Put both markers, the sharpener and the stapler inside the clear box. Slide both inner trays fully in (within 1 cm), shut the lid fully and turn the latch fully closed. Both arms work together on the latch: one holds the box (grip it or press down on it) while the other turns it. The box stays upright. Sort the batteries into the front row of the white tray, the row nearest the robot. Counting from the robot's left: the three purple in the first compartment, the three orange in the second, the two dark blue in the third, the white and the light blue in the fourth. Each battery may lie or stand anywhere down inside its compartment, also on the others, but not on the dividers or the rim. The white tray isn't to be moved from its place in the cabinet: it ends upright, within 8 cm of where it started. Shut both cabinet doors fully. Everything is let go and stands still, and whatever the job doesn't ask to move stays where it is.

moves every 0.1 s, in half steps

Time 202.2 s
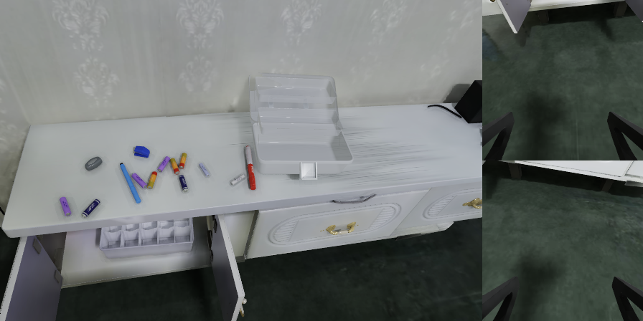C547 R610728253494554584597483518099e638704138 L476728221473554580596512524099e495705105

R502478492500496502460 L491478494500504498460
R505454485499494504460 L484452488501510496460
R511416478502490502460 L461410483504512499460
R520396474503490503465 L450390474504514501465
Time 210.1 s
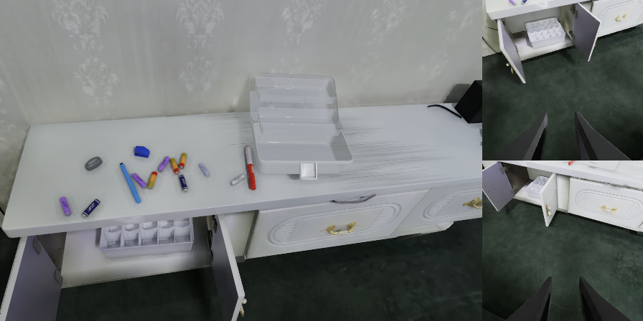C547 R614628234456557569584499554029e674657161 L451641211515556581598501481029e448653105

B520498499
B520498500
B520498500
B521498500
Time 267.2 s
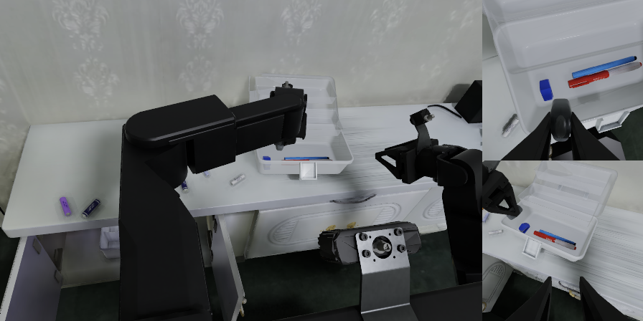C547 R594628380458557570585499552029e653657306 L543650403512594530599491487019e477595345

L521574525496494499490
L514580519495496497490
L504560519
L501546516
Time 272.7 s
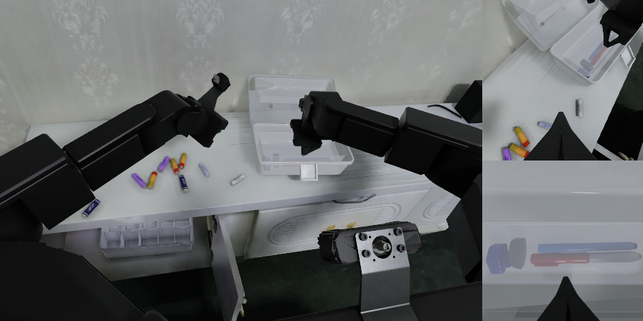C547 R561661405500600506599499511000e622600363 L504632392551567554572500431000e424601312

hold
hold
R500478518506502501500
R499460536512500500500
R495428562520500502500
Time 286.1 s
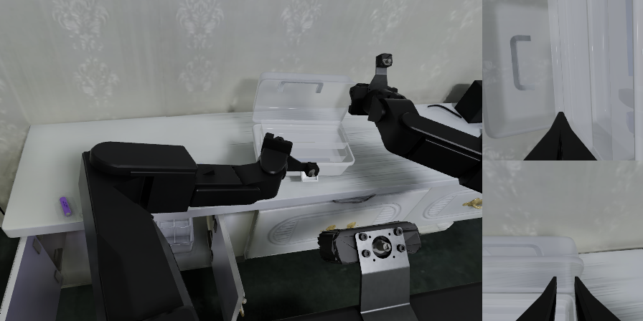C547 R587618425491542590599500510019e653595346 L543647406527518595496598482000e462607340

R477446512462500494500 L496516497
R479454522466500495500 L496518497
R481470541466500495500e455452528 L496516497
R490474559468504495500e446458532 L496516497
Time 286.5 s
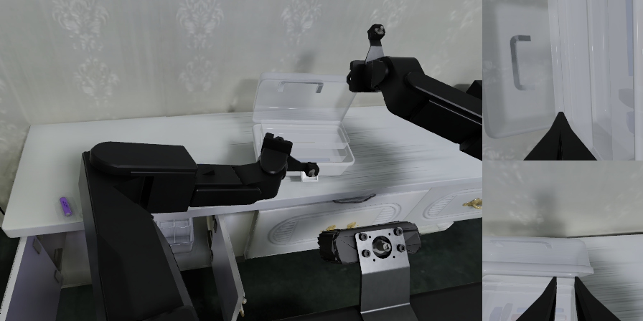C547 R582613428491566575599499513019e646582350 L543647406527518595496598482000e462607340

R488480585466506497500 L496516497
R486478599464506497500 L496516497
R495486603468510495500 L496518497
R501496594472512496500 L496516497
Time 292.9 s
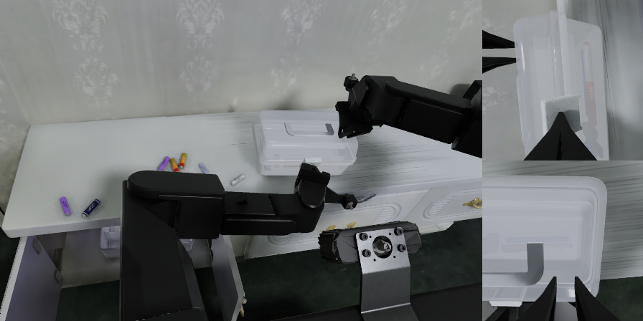C547 R583642406498597523599499511019e642579353 L564654390529521593495598479000e474623340

R506516493 L491488516
R506516493 L492490511
R504516493 L494490511
R506516493 L494490511
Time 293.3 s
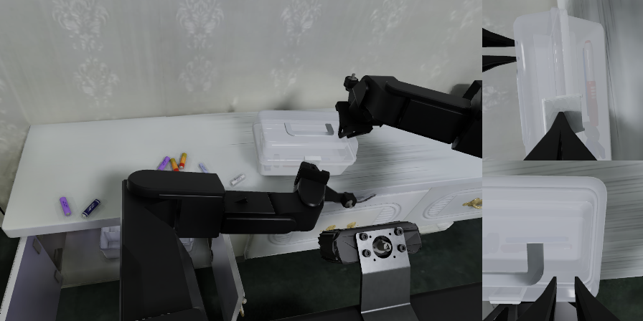C547 R583642406498597523599499511019e642579353 L563653391528521594494598480000e474622340

R504516493 L494490509
R504516493 L495494505
R504516493 L495494503
R504516493 L495496503
R504516493 L497496504
R504516493 L497496504
R504516493 L497496504
R506516493 L498496502
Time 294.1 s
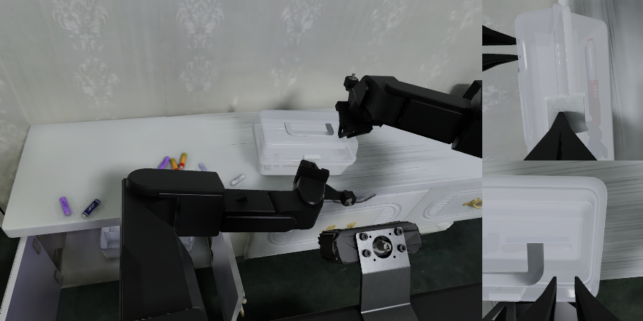C547 R583642407498597523599499511019e642579353 L563653391528521594494598480000e474622340

R506516493 L498496502
R504516493
R504516493
R504490493496502499481 L493490476
R504466493496502499481 L483482452
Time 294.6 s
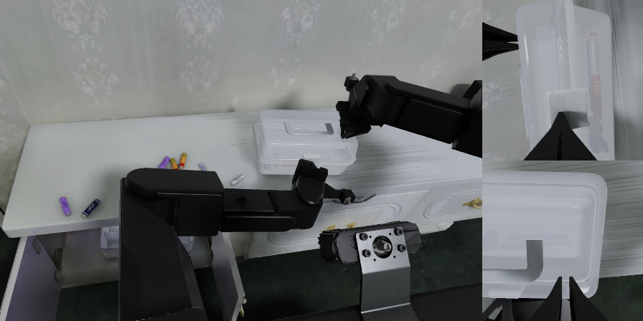C547 R584642405499598521599499510004e643578352 L560651391524520595494598480000e473622340

R506440489504496501492 L476478430495500493500
R506416491515492505500 L485480415489502483500
R511436478523488509500 L483490431481498472500
R511464468527484510500 L476504450475494464500
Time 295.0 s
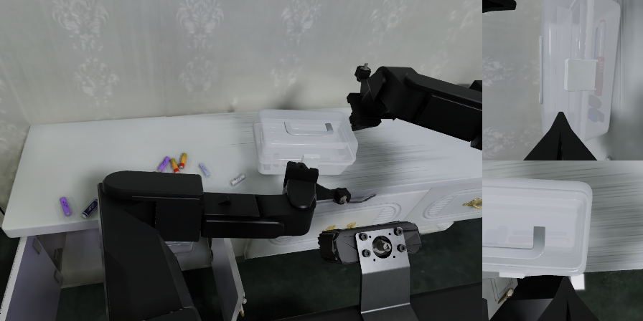C547 R586632403495595530599501515000e649575347 L552646383521523595508596475000e464622337

R514480454532478511500 L465516460469490461500e456564454
R513488446536474514500 L459512463468488459500e453564449
R516490434538474514500 L456508464469486455500
R518488434540474514500 L458504465472486455500
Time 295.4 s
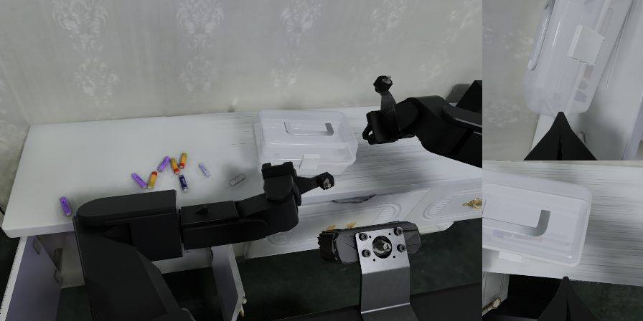C547 R590630394480583552595503532000e663580334 L540646380517536592539583460000e454631328

R514488433538472514500 L458504465470486455500
R519488437536474514500 L459508463470486455500
R517488446532480513500 L458504467472486457500
R518490455527486510500 L460506465470486457500
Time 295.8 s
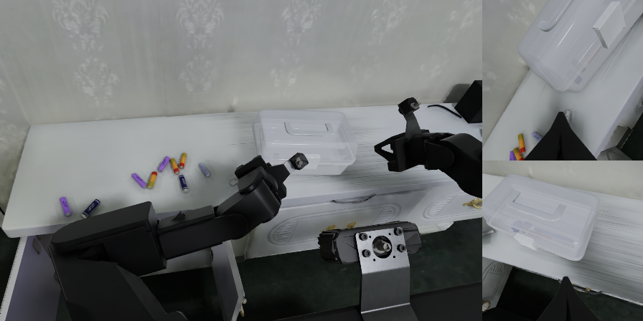C547 R593629384463565567588501547000e676584316 L529646378517549585567557453000e446636320

R509492467519488506500 L459500469472486456528
R507496475513490505500 L460502467472486456528
R504498489508496502500 L447504469472482459521
R505502495 L441504468471480461500
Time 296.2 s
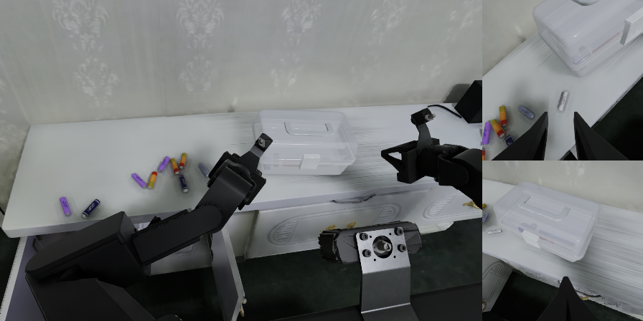C547 R595628380458558570586499551000e679584309 L517646375522560577587525457027e439639310

R496498499 L420504471470474469500
R496498499 L406510471466470475500
R496498499 L391510476467466483500
R496498499 L383514474466466489500
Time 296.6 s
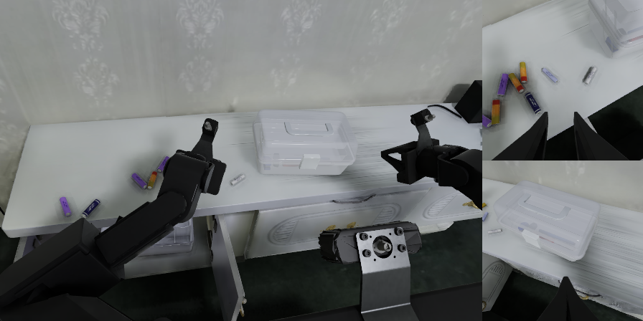C547 R595628379458558570586499552000e679584309 L495646372515574566597502477027e429637300

R498496502 L378516477465466493500e442446453
R498496502 L373518482464464495500e442434455
R498496502 L363512490465462499500
R498496502 L369514490464462495500
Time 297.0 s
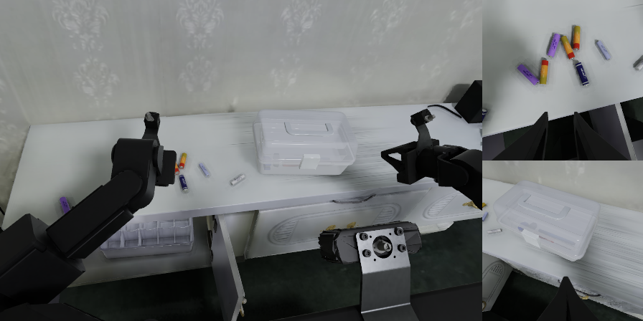C547 R595628379459558570586499551000e679584309 L469648367504588546600494503027e418625292

R498496500 L367518489462460494500
R498496502 L363514492462458494500e462416474
L358512494464460497500
L357518491463460501500
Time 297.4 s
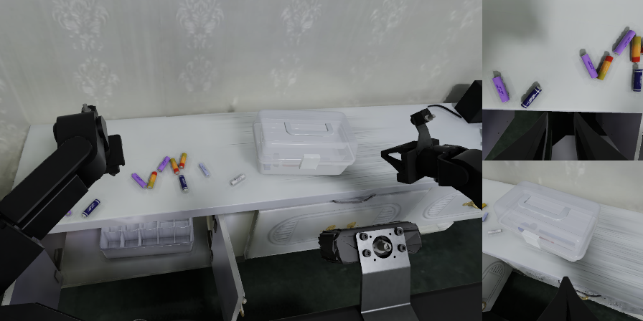C547 R595628380458558570586499552000e679584309 L442648366500597524595492532027e412611286

L378526487464464497500e488418500
L390520490467468499500
L412526490475476501500
L434540493478482500500
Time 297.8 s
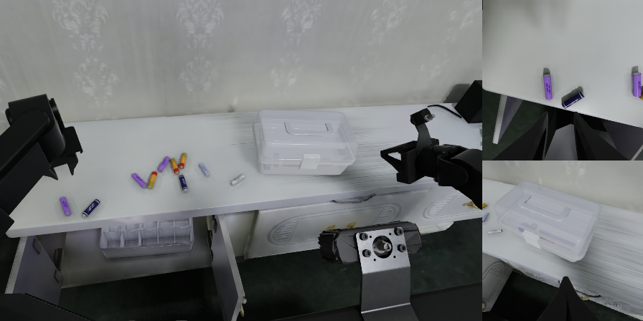C547 R595628380458558570586499552000e679584309 L422650364500600506586497551027e410598287

L465556491484490499500
L484556497492496500500
L507544495e504500511
L512536492492502498500e504496511
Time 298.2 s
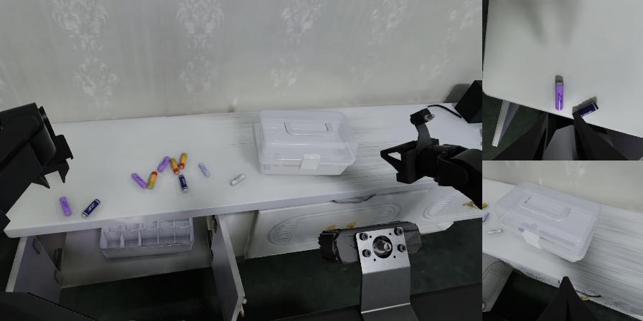C547 R594628380458558570586499552000e679584309 L418657363501600502584498555027e411598287

L507522493493504503500
L507508504
L510512500
L510512500
L509512498
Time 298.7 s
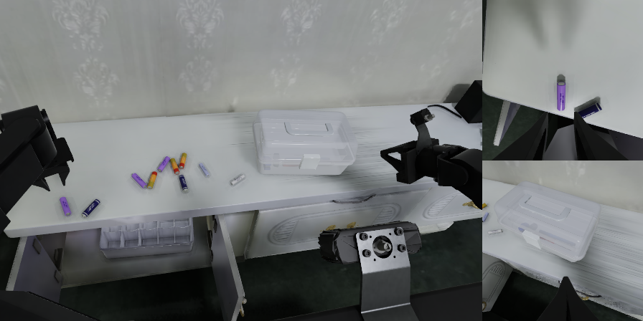C547 R594628380458558570586499552000e679584309 L418657363500600501584499555027e411597288

L508510500
L508506500
L506504499
L502504498
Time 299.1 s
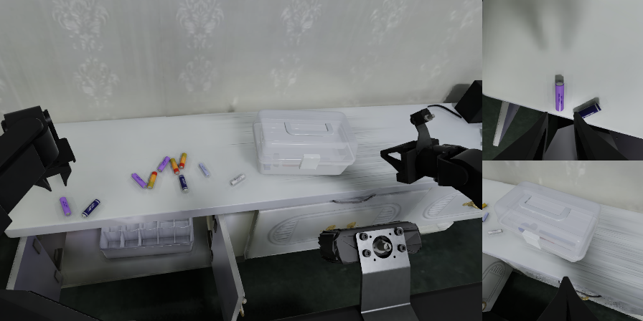C547 R594628380458558570586499552000e679584309 L418658363500600501584499554027e411597288

hold
hold
hold
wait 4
L500526500
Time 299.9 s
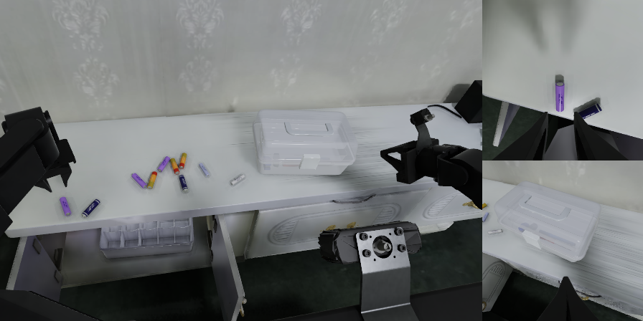C547 R594628380458558570586499552000e679584309 L418659363500600501584500554027e411598289

L500552502
L502558498
L498544500498500498500e506500511
L493518503e502486509
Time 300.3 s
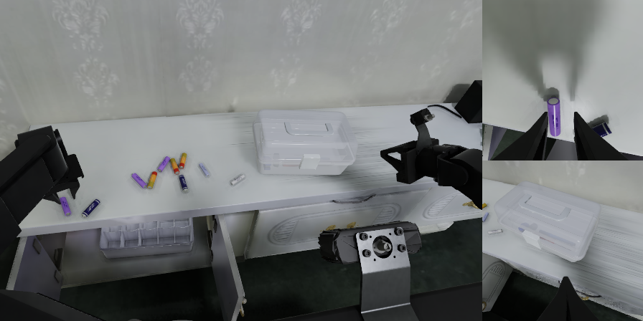C547 R594628380458558570586499552000e679584309 L420671363501600499585500552027e412601290

L485502501
L490496508
L492502509
L495510505
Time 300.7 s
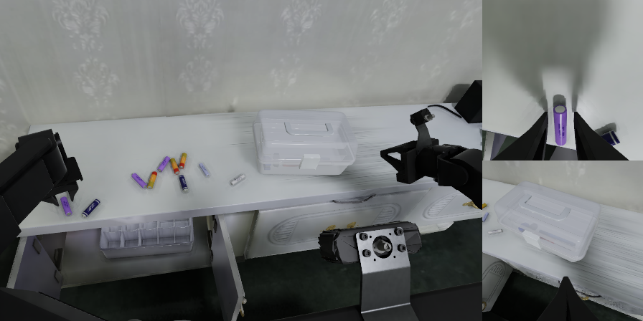C547 R594628380458558570586499552000e679584309 L418672363499600501586500552027e412601291

L497514504e504490509
L498512498e503490507
L493504496
L495502497
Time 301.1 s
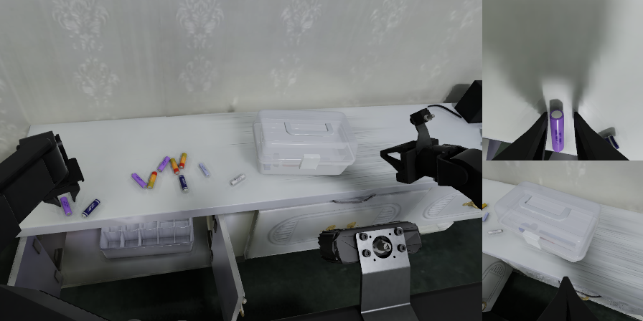C547 R594628380458558570586499552000e679584309 L419673364501600501585499552027e412600292

L495502497
L495502497
L495502497
L495502497
L495502497
L495502497
L495502497
L495502497
L495502497
L495502497
L495502497498498502473
L495502497498498502473
L500502498500500500486
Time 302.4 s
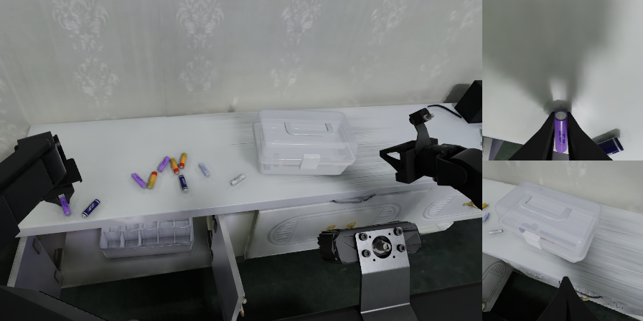C547 R594628380458558570585499552000e679584309 L418673363499600501585500553012e412600291

L500502498500498500489
L500502498498498500489
L500502498498500500489
L500476498
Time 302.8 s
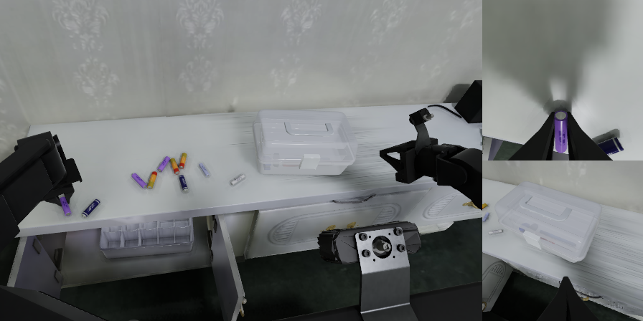C547 R594628380458558570585499552000e679584309 L418673363500600500585500553012e412600291

L500452498
L506440489509502504490
L515430489523506509490
L521450466529510510490
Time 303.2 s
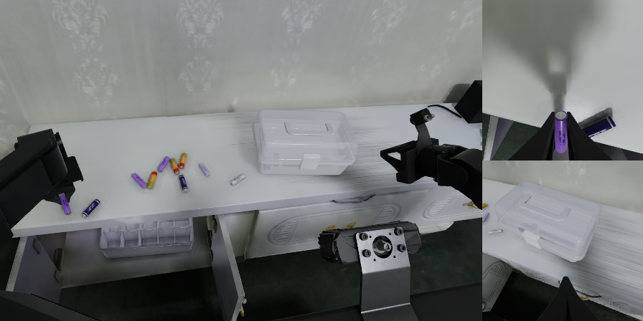C547 R594628380458558570586499552000e679584309 L420667361495600506585501552012e410597287

L530468463532514513490
L546484446534518515490
L555496432535520517490
L557498430538520516490
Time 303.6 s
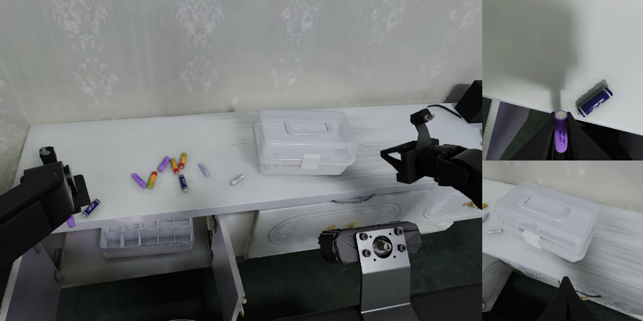C547 R595628380458558570586499552000e679584309 L426666352484593533590500544012e407597273

L554498437538518514490
L549520449534516513490
L546538456534516513490
L539566467534514511490
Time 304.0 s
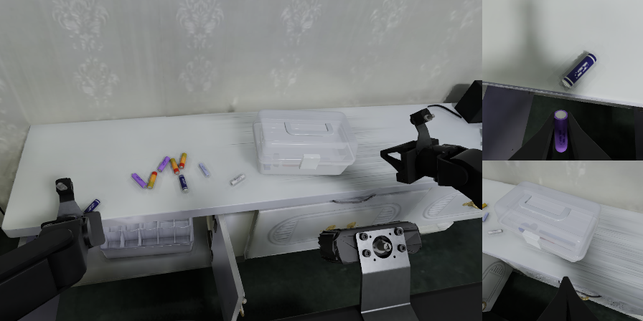C547 R594628380458558570586499552000e679584309 L434672345479577560594500533012e406602264

L530584473533512511490
L522610484533510511490
L517630497536510512490
L498646502531506510490
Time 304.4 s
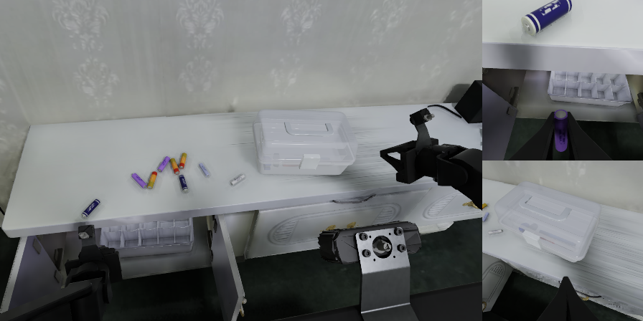C547 R594628380458558570586499552000e679584309 L441692343482554582597497523012e409617265

L480646506526502512490
L465624519524500513490e542602507
L464614525518500512490e545594507
L450582547514498509490
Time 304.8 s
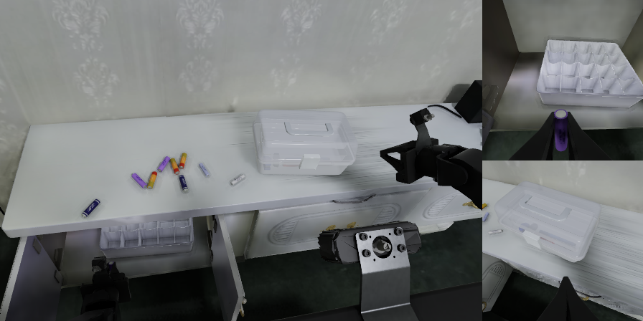C547 R594628380458558570585499552000e679584309 L442717347486539591598496517012e417637268

L441558568512502511490
L440522571510502510490
L442498572506500509490
L460484547505500507490
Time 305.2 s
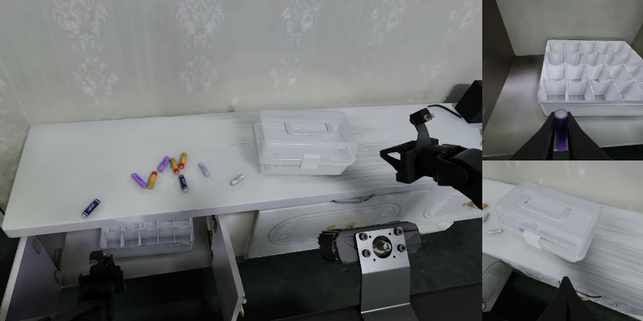C547 R594628380458558570585499552000e679584309 L436723357487535593599498514012e421642274

L474486525503498505490
L487490512
L489488512
L489488512
L489488512
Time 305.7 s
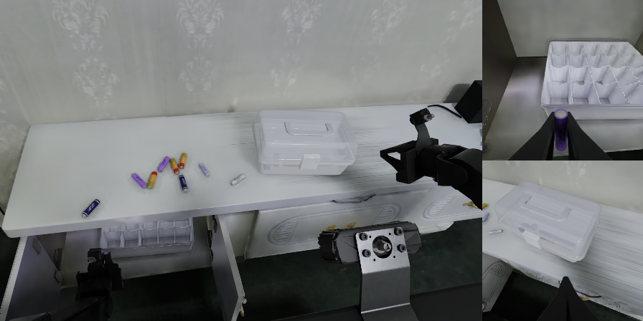C547 R594628380458558570586499552000e679584309 L435723357487535593599499514012e421642275

L489488512
L492490511
L495492505
L497494504
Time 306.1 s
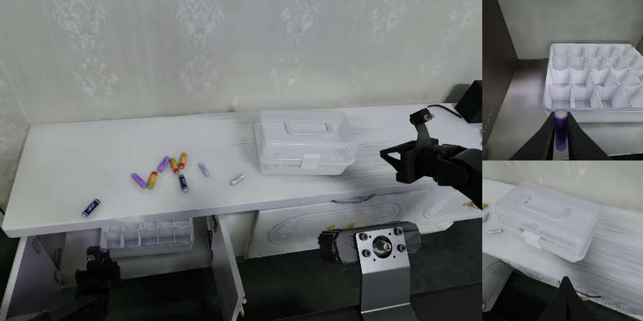C547 R594628380458558570586499552000e679584309 L434723359486534593599500515012e421642275

L497494504
L498496502
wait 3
L497498526498500502490
L493500554
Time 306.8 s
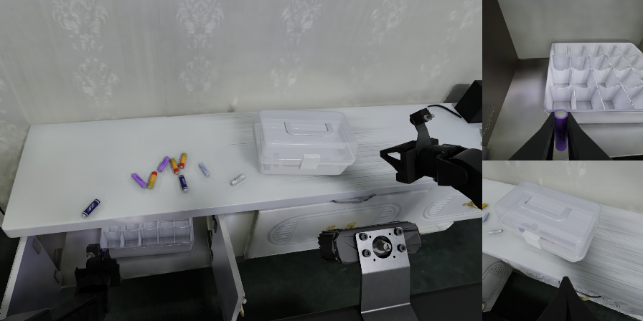C547 R594628380458558570585499552000e679584309 L433722361486535592599500515012e422642277

L489498585498498500490
L489504594494498499490
L487506583494498501490
L481506570491498502490
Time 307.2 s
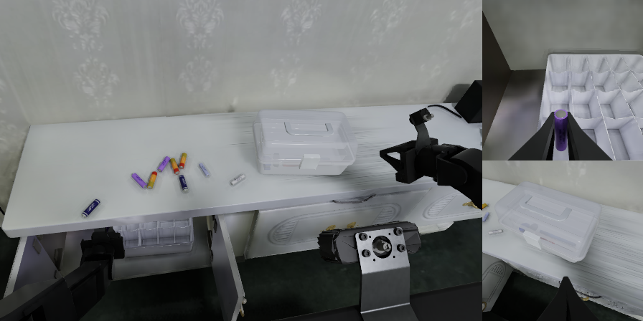C547 R594628380458558570585499552000e679584309 L431722379487539591599499515012e426643288

L485522534482498500490
L491528514476498497490e511502517
L496536499468498495490e507500514
L498536500464498495490
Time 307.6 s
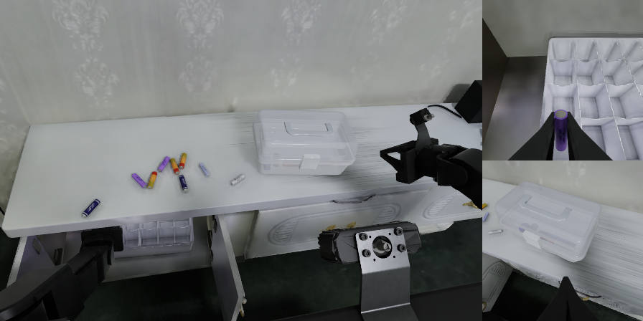C547 R594628380458558570585499552000e679584309 L429728382487557581599501515012e428642293

L502536500465500493490
L499530506466500495490
L500538500472500496490
L504540499480500498490
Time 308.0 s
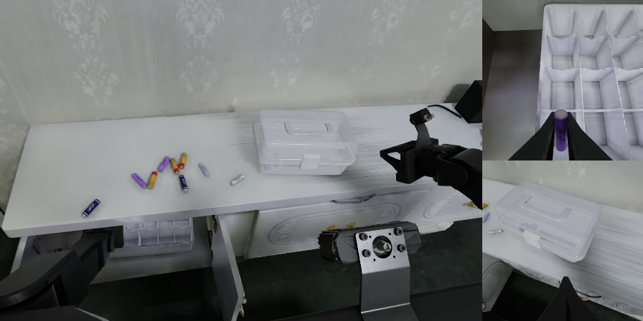C547 R594628380458558570585499552000e679584309 L429734382490573567599500515012e431641299

L504542493486498499490
L506534493494498499490
L504528493
L505528487
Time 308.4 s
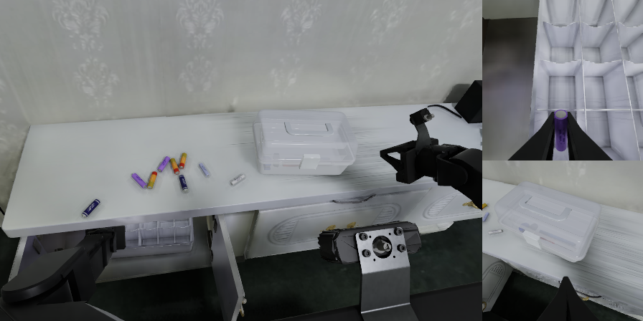C547 R594628380458558570585499552000e679584309 L430738383490575565599500516012e434643301

L507522485
L509518486
L507516485
L507516485
L507516485
